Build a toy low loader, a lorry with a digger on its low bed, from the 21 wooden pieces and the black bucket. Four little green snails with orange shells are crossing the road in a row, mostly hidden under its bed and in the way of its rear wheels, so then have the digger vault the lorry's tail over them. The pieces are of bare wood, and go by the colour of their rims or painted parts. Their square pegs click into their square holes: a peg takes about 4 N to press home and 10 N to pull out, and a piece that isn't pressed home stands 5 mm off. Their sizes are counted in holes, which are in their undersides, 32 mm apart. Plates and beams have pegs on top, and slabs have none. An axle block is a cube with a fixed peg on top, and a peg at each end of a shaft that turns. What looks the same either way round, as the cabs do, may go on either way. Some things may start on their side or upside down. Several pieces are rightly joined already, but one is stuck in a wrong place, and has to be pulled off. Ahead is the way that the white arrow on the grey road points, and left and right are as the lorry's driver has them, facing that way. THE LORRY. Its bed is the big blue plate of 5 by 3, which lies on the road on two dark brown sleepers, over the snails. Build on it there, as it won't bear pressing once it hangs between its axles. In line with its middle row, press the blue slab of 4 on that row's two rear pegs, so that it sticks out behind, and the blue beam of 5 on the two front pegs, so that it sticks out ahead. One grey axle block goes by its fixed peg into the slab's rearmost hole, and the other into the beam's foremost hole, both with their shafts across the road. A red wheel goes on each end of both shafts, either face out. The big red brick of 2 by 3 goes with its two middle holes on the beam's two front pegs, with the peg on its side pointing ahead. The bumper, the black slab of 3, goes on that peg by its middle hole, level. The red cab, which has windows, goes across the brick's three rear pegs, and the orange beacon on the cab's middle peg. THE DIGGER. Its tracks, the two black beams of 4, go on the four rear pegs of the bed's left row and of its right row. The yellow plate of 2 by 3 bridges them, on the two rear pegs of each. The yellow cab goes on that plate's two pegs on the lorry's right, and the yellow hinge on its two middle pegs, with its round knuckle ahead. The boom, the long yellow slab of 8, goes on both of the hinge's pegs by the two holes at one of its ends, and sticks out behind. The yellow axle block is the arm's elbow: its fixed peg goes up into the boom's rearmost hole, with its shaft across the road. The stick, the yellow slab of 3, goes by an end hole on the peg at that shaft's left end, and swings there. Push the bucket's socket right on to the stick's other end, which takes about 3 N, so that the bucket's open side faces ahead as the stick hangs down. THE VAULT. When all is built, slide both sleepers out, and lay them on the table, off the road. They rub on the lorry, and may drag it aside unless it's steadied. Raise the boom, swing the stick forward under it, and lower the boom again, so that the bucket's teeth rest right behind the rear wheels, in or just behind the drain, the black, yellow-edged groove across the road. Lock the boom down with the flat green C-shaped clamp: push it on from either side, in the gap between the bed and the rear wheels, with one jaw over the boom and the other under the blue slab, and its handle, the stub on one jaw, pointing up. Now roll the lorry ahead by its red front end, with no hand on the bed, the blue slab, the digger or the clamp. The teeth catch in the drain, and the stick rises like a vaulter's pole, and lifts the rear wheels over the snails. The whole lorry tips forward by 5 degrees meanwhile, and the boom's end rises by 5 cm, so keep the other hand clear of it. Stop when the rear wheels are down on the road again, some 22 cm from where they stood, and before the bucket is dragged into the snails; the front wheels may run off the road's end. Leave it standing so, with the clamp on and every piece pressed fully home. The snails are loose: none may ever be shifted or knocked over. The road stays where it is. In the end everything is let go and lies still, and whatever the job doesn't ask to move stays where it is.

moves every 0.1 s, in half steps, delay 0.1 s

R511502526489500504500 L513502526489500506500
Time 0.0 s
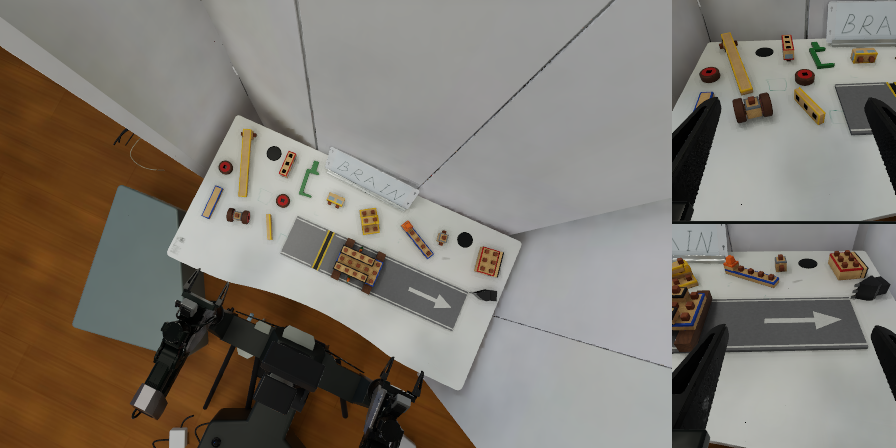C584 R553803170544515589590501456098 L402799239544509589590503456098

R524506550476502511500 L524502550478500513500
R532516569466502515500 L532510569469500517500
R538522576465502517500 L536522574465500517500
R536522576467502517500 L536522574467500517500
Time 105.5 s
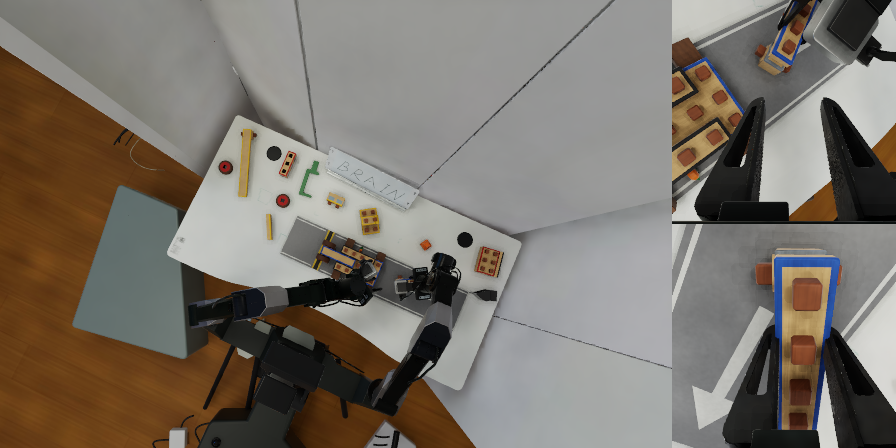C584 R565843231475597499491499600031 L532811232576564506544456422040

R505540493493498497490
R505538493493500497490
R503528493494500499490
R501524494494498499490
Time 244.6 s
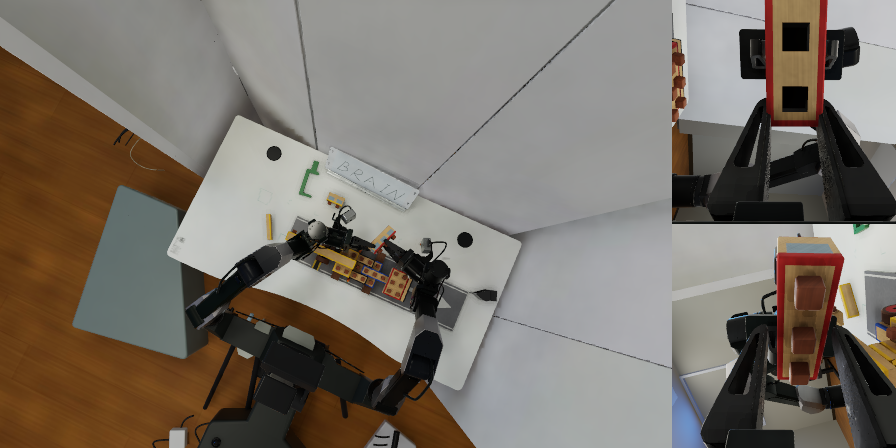C584 R536802265428518567501597476046 L528801260596494474500403524031

R492504510
R495502505500502500460
R498500502500502500460
R500500500500500500468
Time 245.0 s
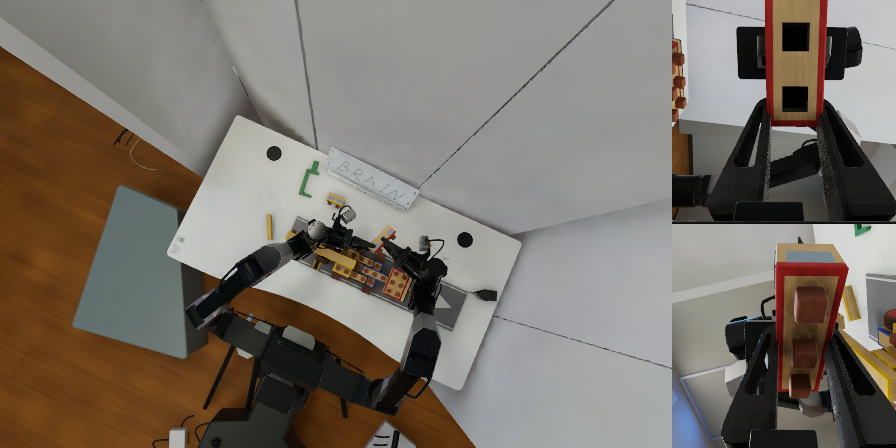C584 R535802266428518567501597476031 L528801260596494474500403524031

R500498500500500500470
R500498500500500500470
R500500500500500500470
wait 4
L502500498500500500514
L502500498500500500509
L479500506500500500507
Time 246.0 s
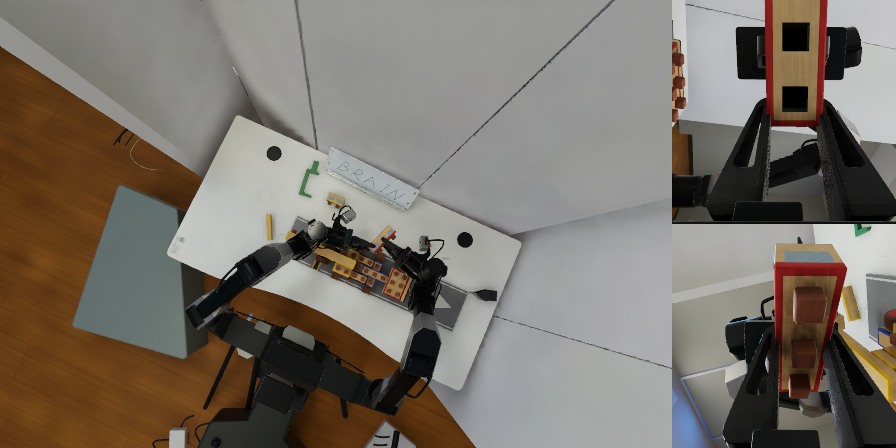C584 R535802267428518567501597476031 L528801260596494473500403524040

L458498513
R505502487493496485490 L447488519
R511508473486492472490 L449472519
R514498467483490469490 L466454511
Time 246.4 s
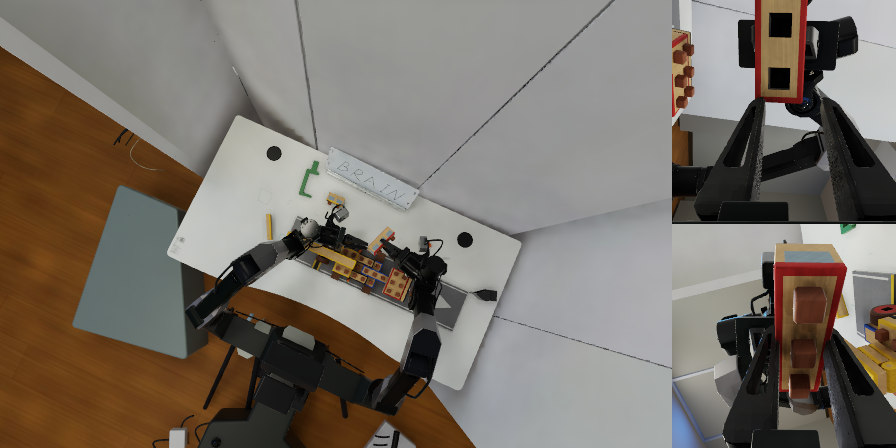C584 R534807264428529563511594469031 L520801263596495473501403525040

R518488470487490468490 L481444506
R514496471485490468490 L492458502
R512504469483490469490 L498476500
R512506469481490469490 L500492500
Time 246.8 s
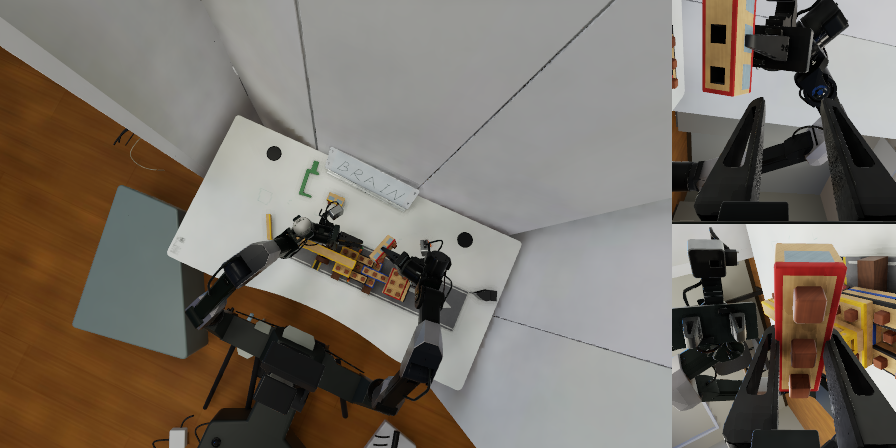C584 R537808257433552553535585461031 L518794263596494474500403524040

R512506469483488469490
R509506472483488469490
R508508470481488469490
R508508470483488469490
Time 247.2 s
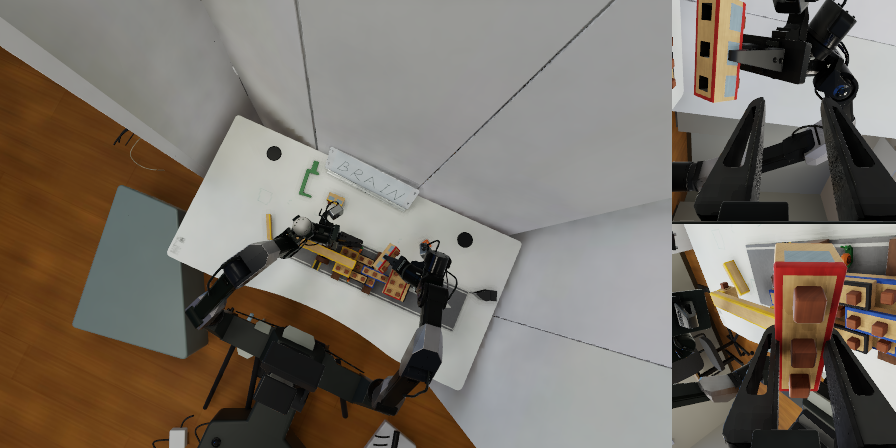C584 R539810250443572540557569455031 L518794263596494474500403524040

R508508470483488469490
R506510470483488469490
R508510470483488469490
R508510470483488469490
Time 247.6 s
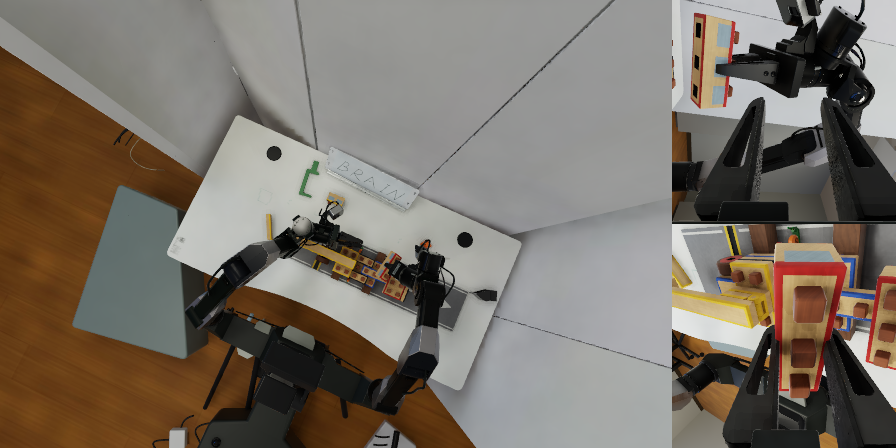C584 R541812244459588526574548453031 L518794263596494474500403524040

R508508470483488469490
R506510470483488469490
R508510468483488469490
R507510466483488469490
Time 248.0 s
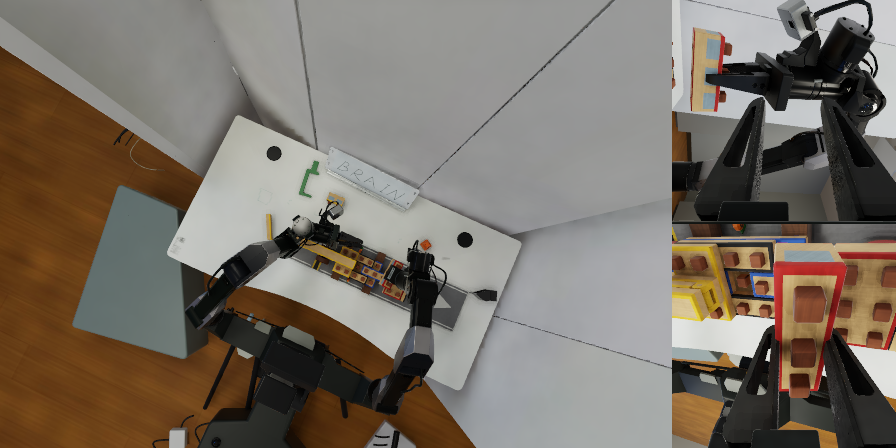C584 R544815237480597512586524454031 L518794263596494474500403524040

R507510466483488469490
R505516474487490478490
R501522484491494487490
R504522489494496491490
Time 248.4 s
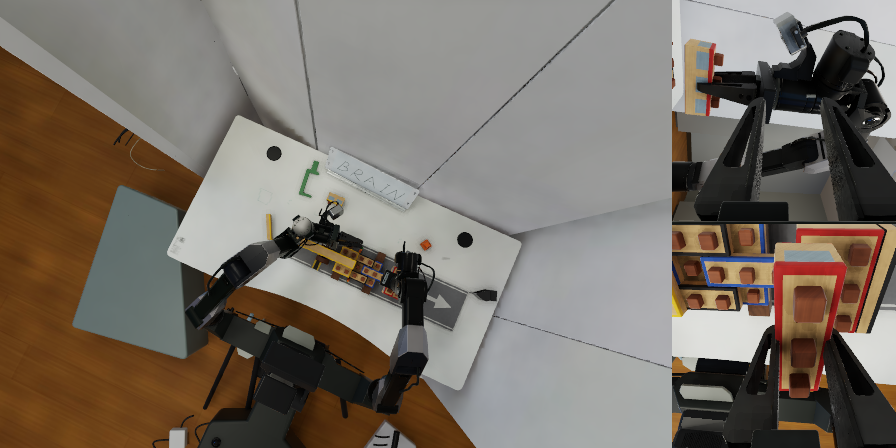C584 R545818232495600503591505458031 L518794263596494474500403524040

R502518491496496491490
R501512494496498493490
R501512496
R504512499
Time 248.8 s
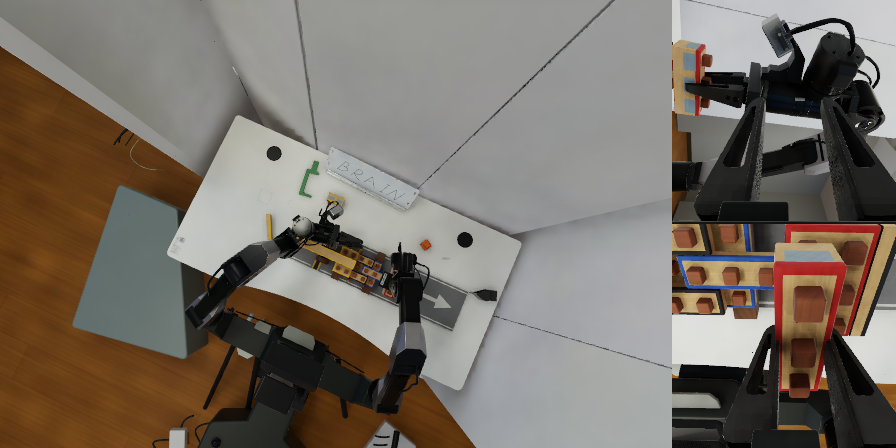C584 R545821231500600501591501460031 L518794263596494474500403524040

R508514498
R506510501
R506506499
R506502499
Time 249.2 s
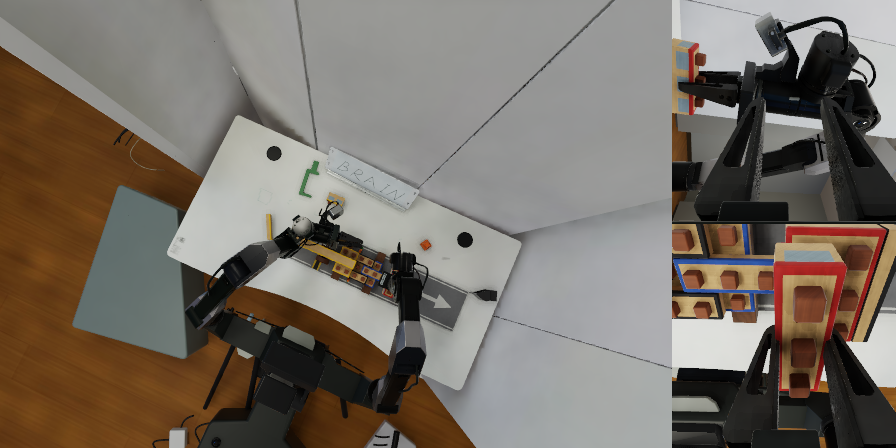C584 R545822231500600501592501460031 L518794263596494474500403524040

R506502499
R504500501
R504500499
R506500499
R504500499
R504500499
R506500499
R504500501
R504500499
R504500499
R504500499
R504500499
R504500499
R504500499
R504500499
R504500499
hold
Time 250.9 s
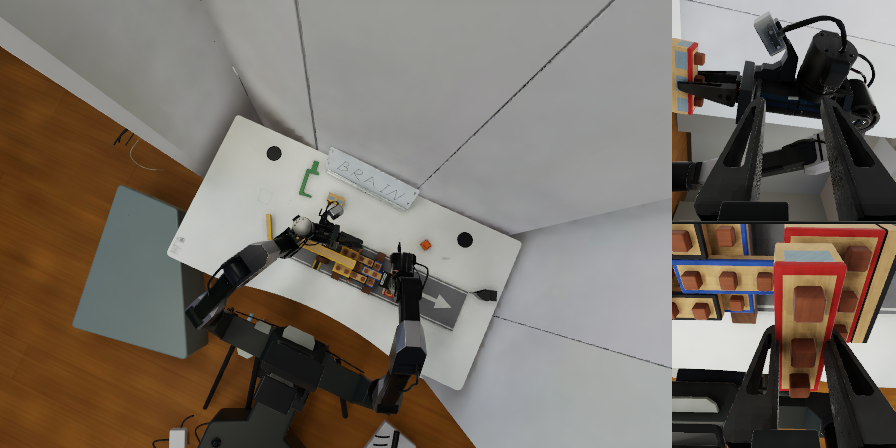C584 R546822231500600500592500460031 L518794263596494474500403524040

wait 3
R504504501498500502490
R508510500496500503490
R508510500
R502506502
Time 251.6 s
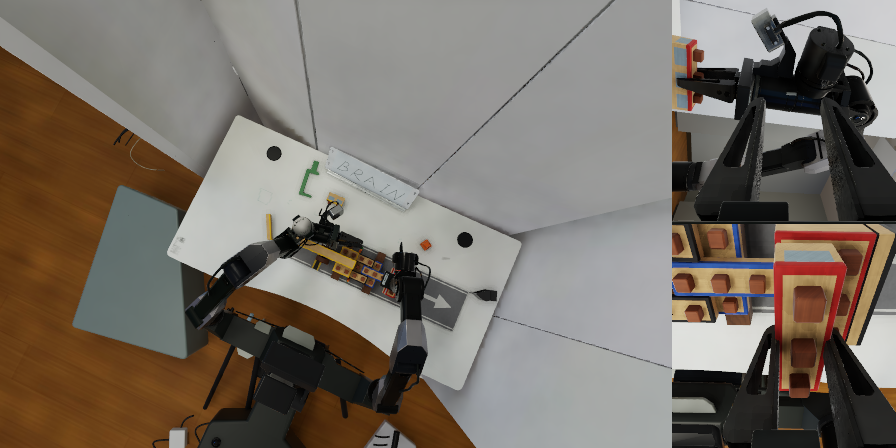C584 R547824231500600499592500460031 L518794263596494474500403524040

hold
hold
hold
hold
hold
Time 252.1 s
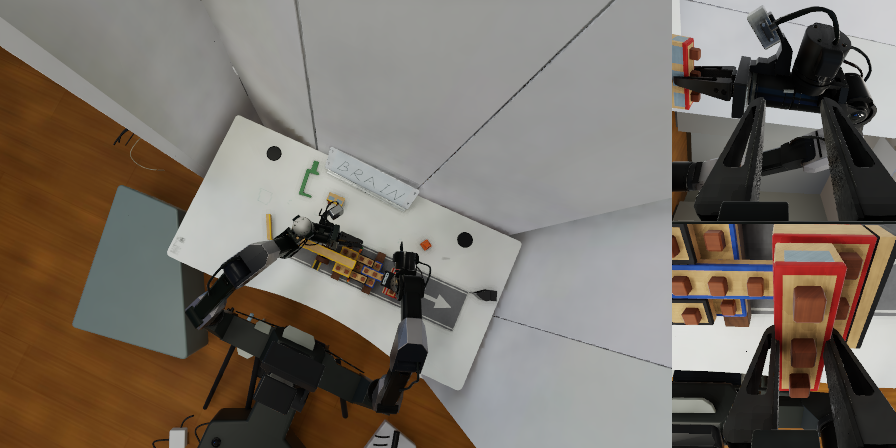C584 R547824231499600499592500460031 L518794263596494474500403524040

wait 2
R494494499
R487488497500502500490
R492494500
R498502502
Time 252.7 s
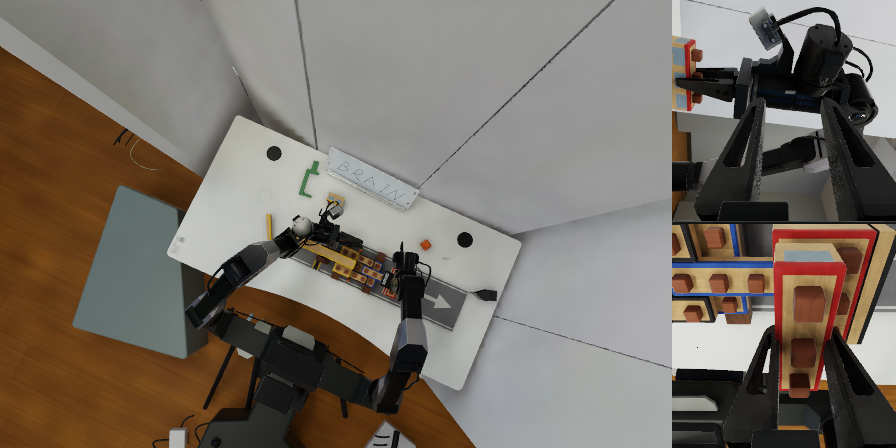C584 R547823231499600498591500459031 L518794263596494474500403524040

R503506504
R500504502
hold
hold
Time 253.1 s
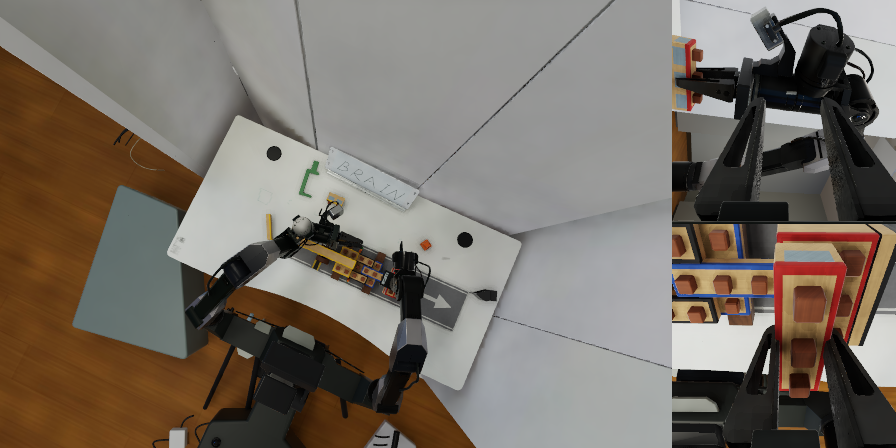C584 R547823231499600499591500459031 L518794263596494474500403524040

hold
R500504500
hold
R500504500
R500504500
R500506500
R500506500
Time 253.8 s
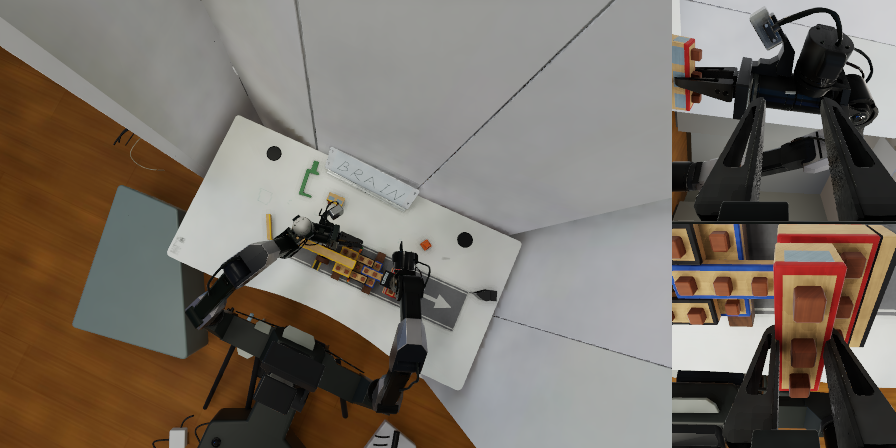C584 R547824232499600499591500459031 L518794263596494474500403524040

R500508498
R500508498
R500512498498498502490
R500514502
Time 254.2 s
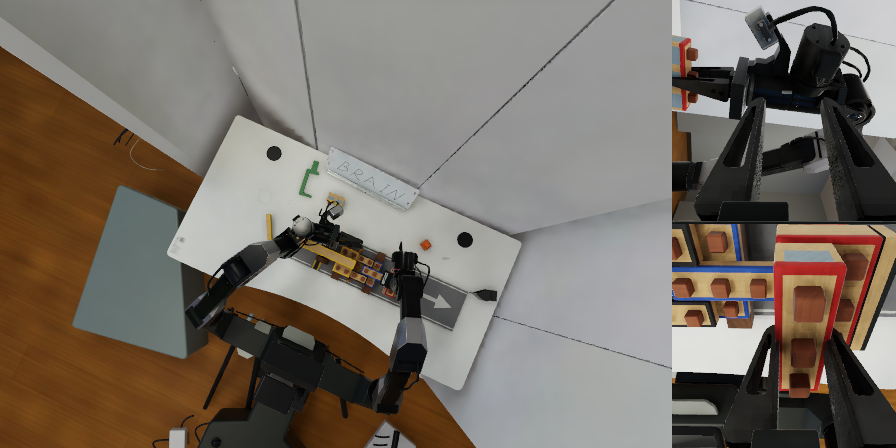C584 R547825231499600499591501460031 L518794263596494474500403524040

R501526496494500501490
R500538492492500500490
R500532492492500500490
R500540488488500500490
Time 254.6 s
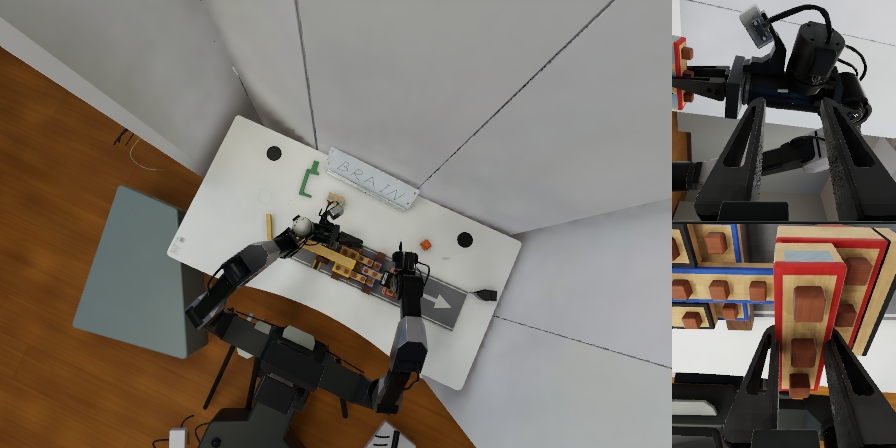C584 R547826231498600499592501460031 L518794263596494474500403524040

R499548484484500501490
R498550482484500501490
R498546482484500501490
R499540484486500501490
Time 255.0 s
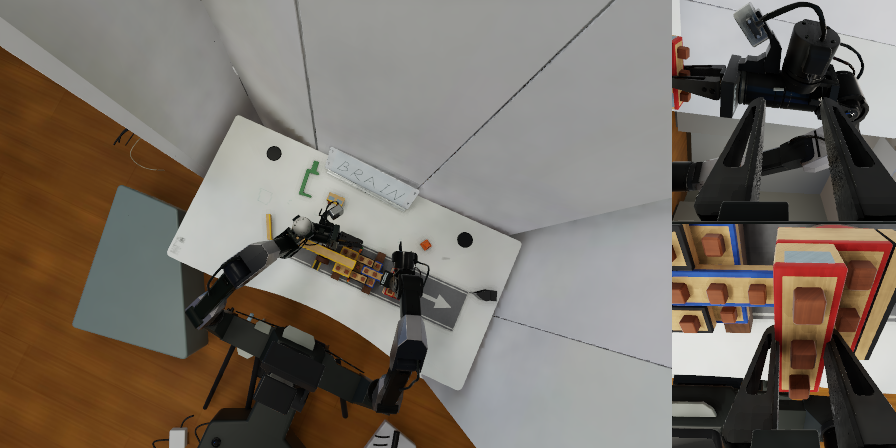C584 R547828231498600498591501459031 L518794263596494474500403524040

R499540484486500501490
R499540484486500501490
R500530488488500500490
R498522492492500500490
R497514496496500499490
R498508498498500500490
R497510496
R497510496
R497510496
R497510496
R499510496
R499510496
R497510496
R497510496
R500504498
R500498502500500500490
R500500500500500500514 L493514514512496510539
R500502500500500500509 L487526525522494520539
R500472500500500500507 L482524534526492525526
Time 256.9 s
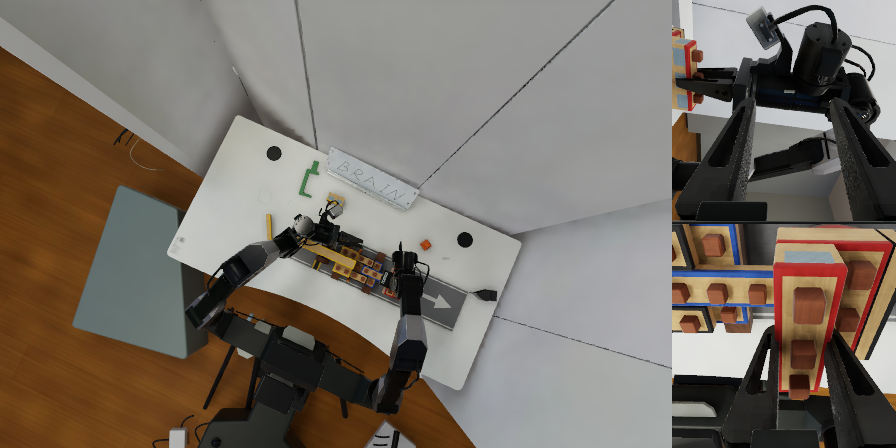C584 R547828231498600498591501459040 L517799265597503475508402517071

R500440500 L482514534525490523507
R501446504 L488502523517494513500
R515454525509508494500 L490504520515494511500
R531458541512514487500 L488516523520494516500
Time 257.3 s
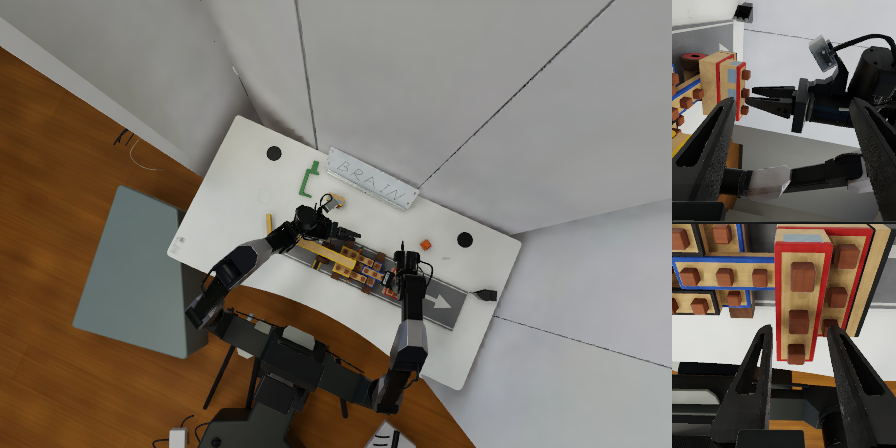C584 R547818232499600498591501458040 L515803269596518480519402503078

R533464544512514487500 L488516523516494517500
R536488548512516487506 L487514525518494517500
R544508554515520485506 L487518527522492520500
R538516545512518487500 L488514523517494515500
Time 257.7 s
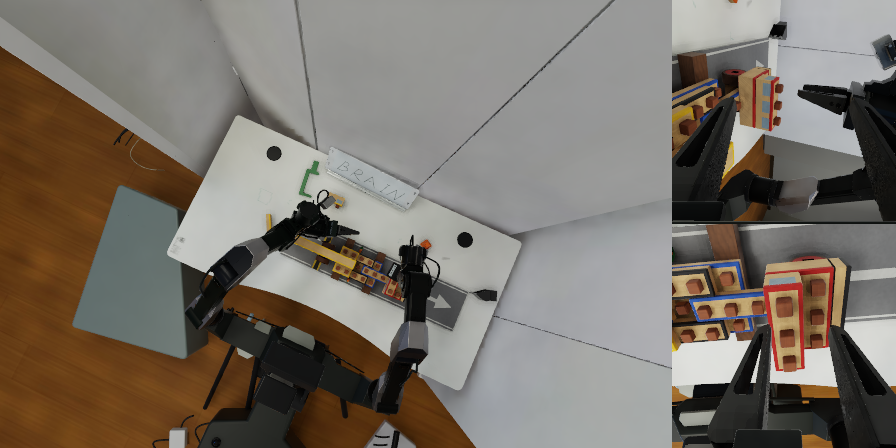C584 R555814241509599508585497448045 L512808274593534488533406491078

R537522543512518487500 L490514520517494515500
R544528548515520485500 L487524525520494520500
R539528539514516487500 L490518520516494517500
R539534533512518489500 L492516520515494515500
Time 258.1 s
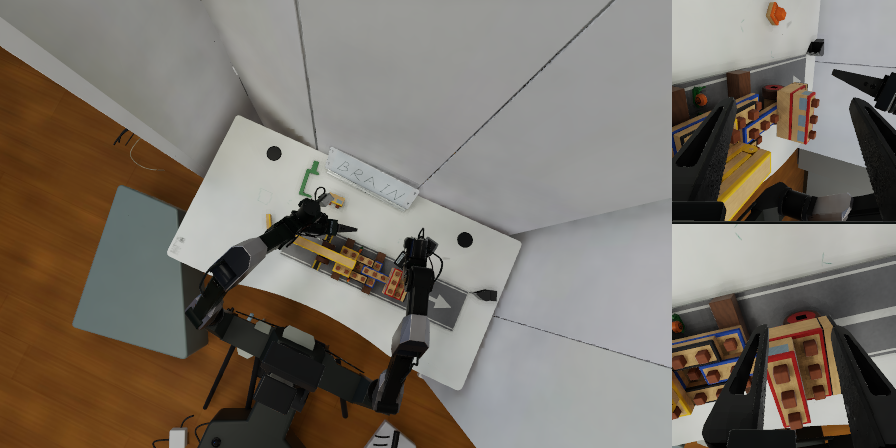C584 R563817250519597517578496437045 L510812278589546496544412482078

R544536536516520487500 L490524522520494520500
R539532531512518489500 L491520518516496517500
R534542526510516490500 L493520516515496515500
R539550529514518487500 L491526518518496519500
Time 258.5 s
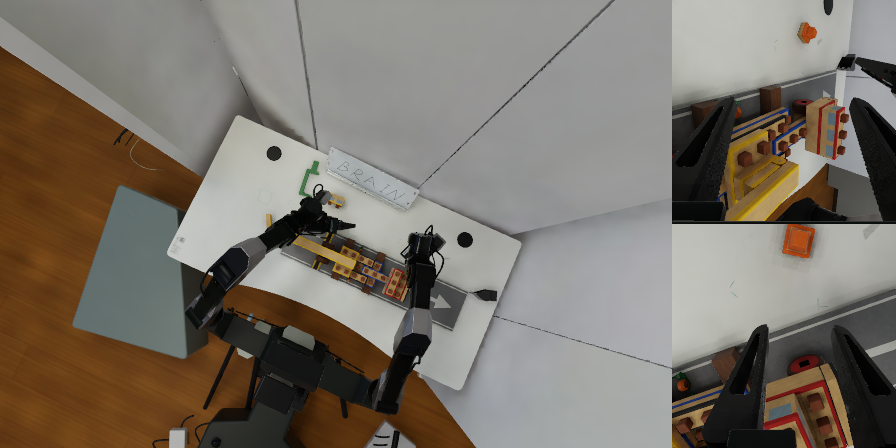C584 R570822257529592524569497428045 L508815282583556506555421473078

R537552523512516489500 L493526516516496517500
R532560518509516492500 L491526518518496519500
R532566518511516492500 L488530523521494522500
R523558512505510495500 L493524516516496517500
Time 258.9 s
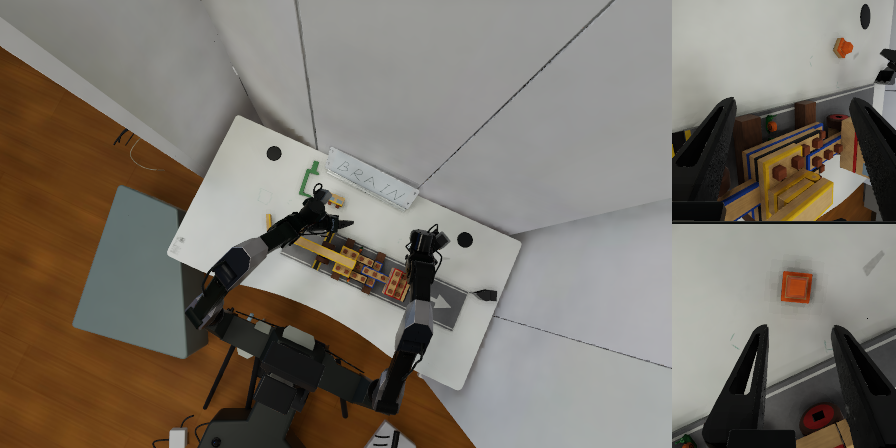C584 R577832263539587530560501420045 L505820287574565518567434466078

R517562505500506498500 L493526518518496519500
R518564509 L488534523523494524500
R513546503 L487538525524492526500
R505528495 L487540525524492528500
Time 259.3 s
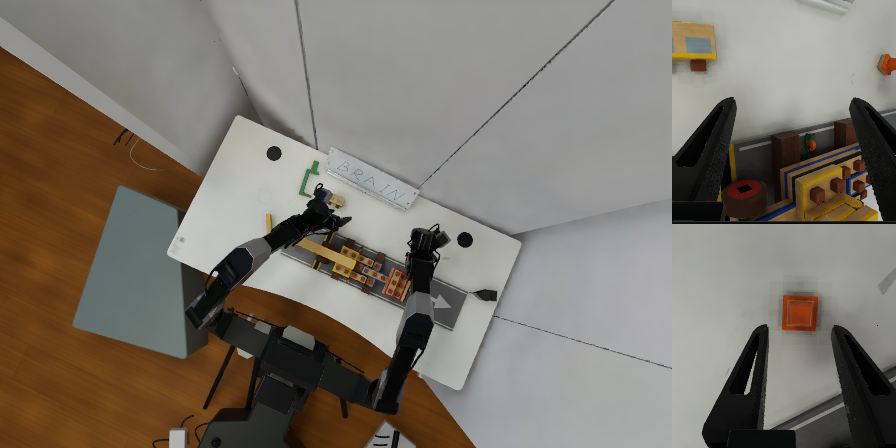C584 R581842264540587529558500418045 L503825292562572532577450460078

R499510496 L487540527526494527500
L487540527526494527500
L487542527524494528500
L489540527526494527500
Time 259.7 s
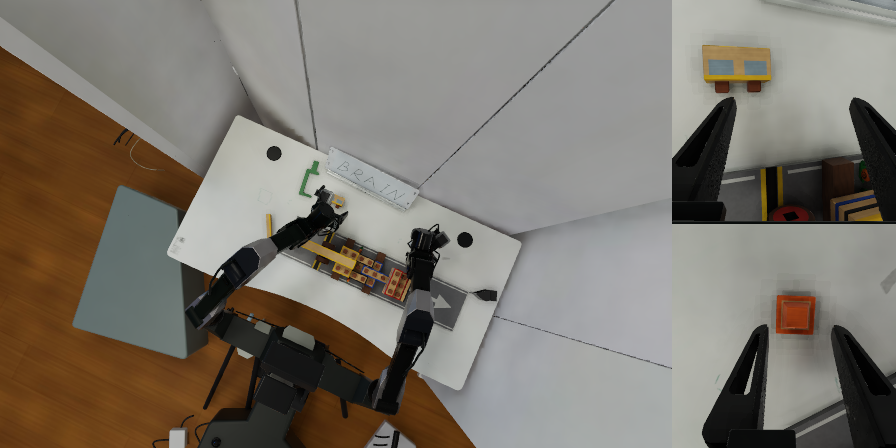C584 R581843264540587528558500418045 L499831298546575549587474458078

L489542527526494527500
L490542522521494524500
L495532515513496516500
L500528510508498509500
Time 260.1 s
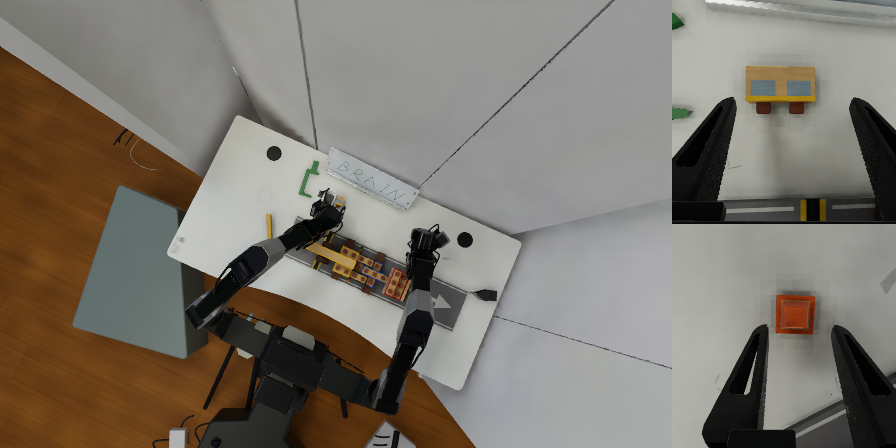C584 R581843264540587528558500418045 L496837303531573561591495459078

L502524510505500505500
L502524510
L502522508
L500520508503498504500
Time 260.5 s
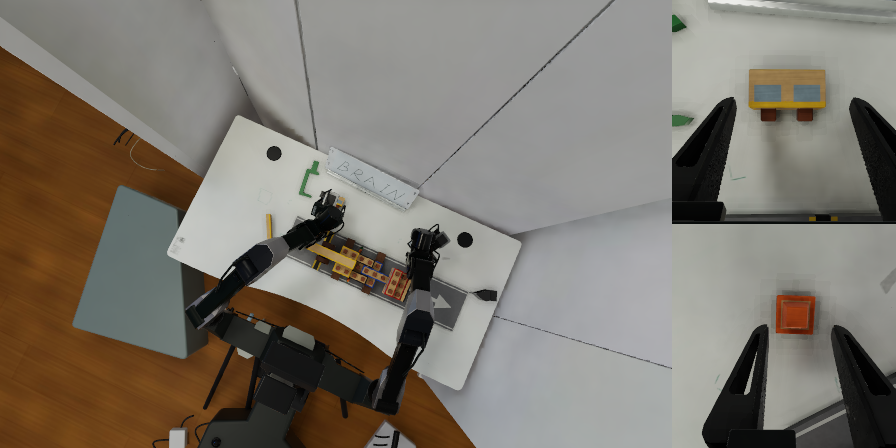C584 R581843264540587528558500418045 L497841304530572563591498459078

L500518510
L500518510
L500518510
L497512507
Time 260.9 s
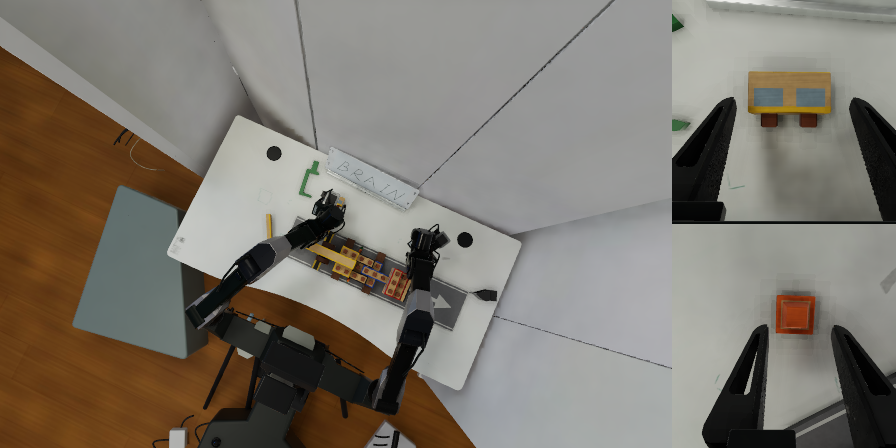C584 R581843264540587528558500418045 L497843306529571564592499460078

L499506504
hold
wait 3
R503520504502504500500 L502522508
R507540507502506500500 L507542513502500500500
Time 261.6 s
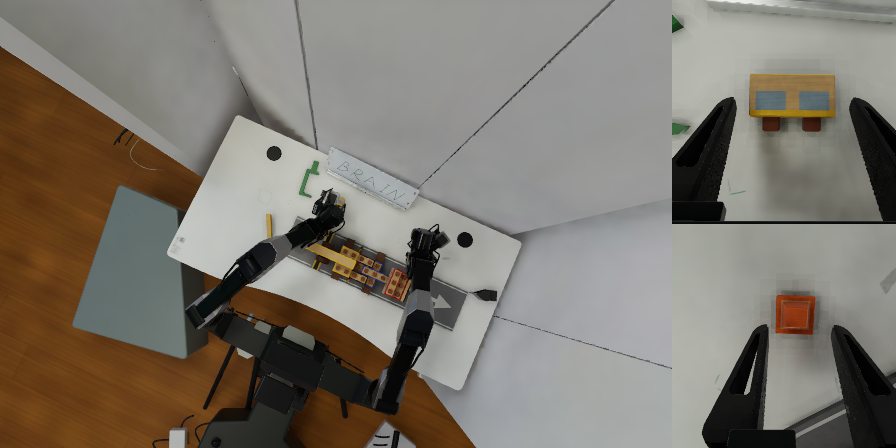C584 R581843264541586529557501418045 L497844307529571564592499460078

R507552507 L505552515
R506556501 L504554511
R508546500 L504540511
R508534500 L504530509
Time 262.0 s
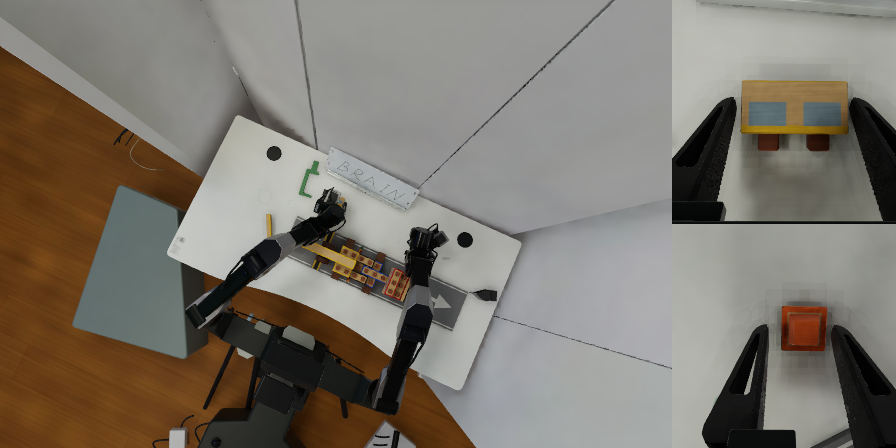C584 R582851266541586529556501417045 L499852309529571565592499460078

R506520501498500500460 L501516506500500500460
R504510499500500500460 L500508502500500500460
R504504499500500500468 L502502502500500500460
R504502499500502500470 L502500502500500500460
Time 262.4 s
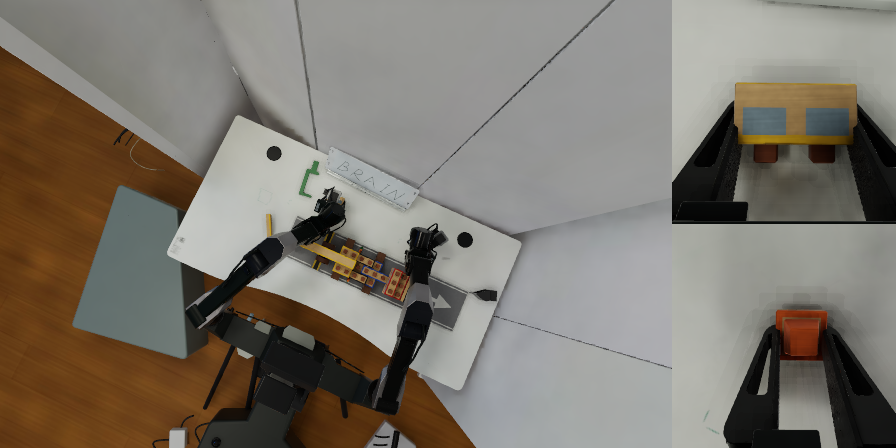C584 R582853266542586529556501417031 L499854310529571565592500460063

R502502498500502500470 L500500500500500500460
R502502498500500500470 L500500500500500500460
R502492500 L500490498
R500484500 L502480498
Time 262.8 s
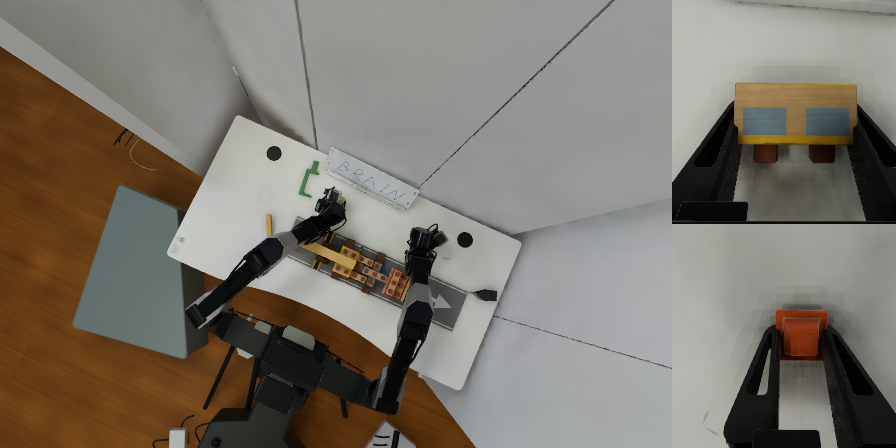C584 R582853266542586529556500417031 L499854310529571565592499460063

R500466500 L502462498
R501450504 L502446500
R501458506 L505452503
R501478506 L507468503
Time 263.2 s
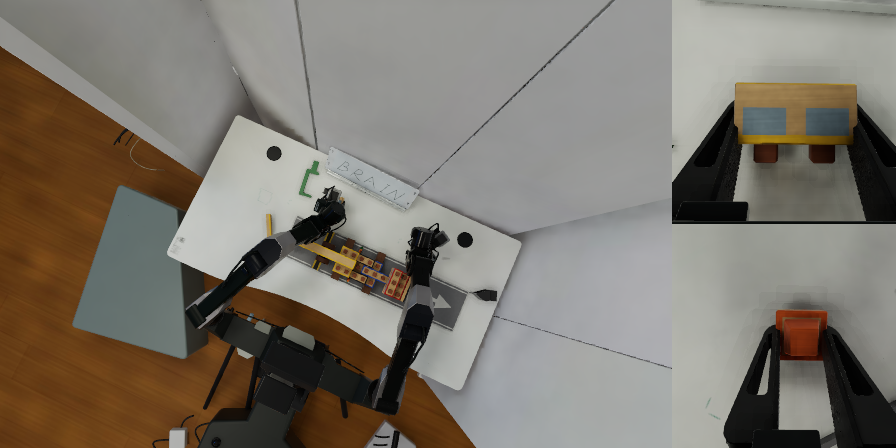C584 R582847265541587528556500417031 L498849310528571564592500460063

R500494502 L504486499
R500502498 L502494498
R498502500 L502496498
L502496498
L502496498
L504494497
L504494497
L502496500
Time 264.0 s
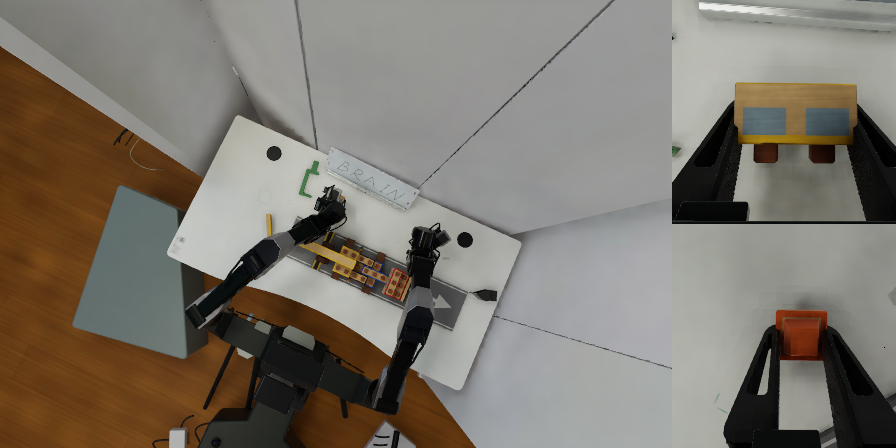C584 R582846266542586529556500417031 L499848310528571564592500460063

hold
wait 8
R491470496500498502490 L496478493503508505490
R482442493500494502490 L495458487507514513490
R470422492502488500490 L496452482509518514490
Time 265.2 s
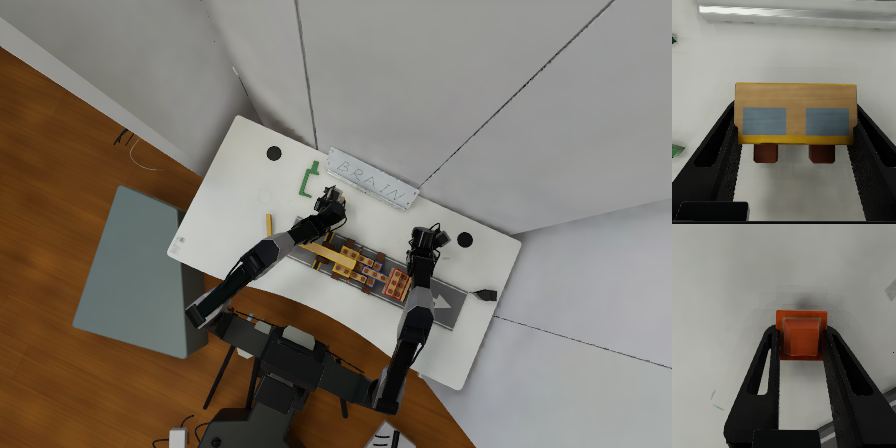C584 R582844263541588526557498418031 L498845309528571564589505456063

R458414494504484499490 L500460482509520514490
R452420487502482502490 L498472482507518515490
R453430479502482502490 L496478482507518515490
R454434473502482500490 L494480481508518517490
